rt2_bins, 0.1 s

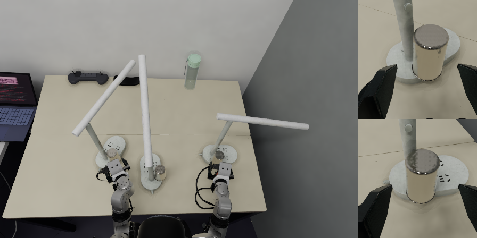R 315 -276 114, 88 -21 -43, -22 -97 1, 70. L 344 183 108, 81 39 -44, 44 -90 1, 66. Camera 4 0 1023, 52 -10 -85, -7 -99 8

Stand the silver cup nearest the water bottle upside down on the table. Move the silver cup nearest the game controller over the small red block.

0 128 128 128 128 128 128 37 128 128 128 128 128 128 53
